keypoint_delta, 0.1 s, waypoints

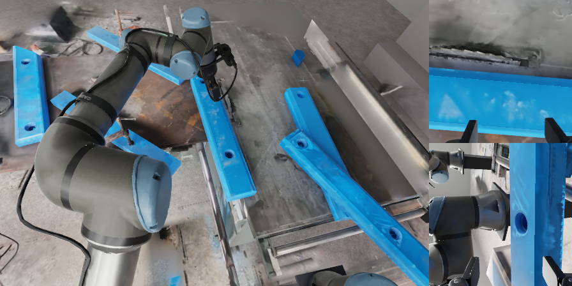R 711 648 187, -73 44 -52, 36 90 25, 68. L 53 651 653, 26 96 7, 38 -3 -93, 70. Camera 799, 8 84 54, 100 -9 0

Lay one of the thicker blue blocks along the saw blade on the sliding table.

R502558479497496500501504502 L517500483468516518490487533
